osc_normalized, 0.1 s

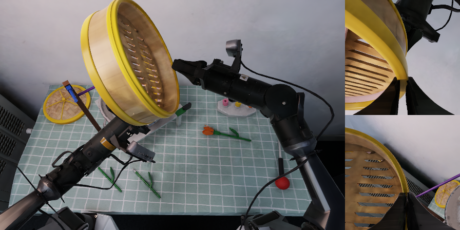R 319 -28 496, 48 88 -5, 56 -35 -75, 0. L 256 37 445, 56 -74 37, 2 -44 -90, 6. Camera -17 -15 849, 50 1 -87, 1 -100 0

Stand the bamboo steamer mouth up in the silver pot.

[0.005, 0.001, 0.007, 0.000, 0.000, 0.000, 0.44, 0.000, 0.000, 0.000, 0.000, 0.000, 0.000, 1.00]
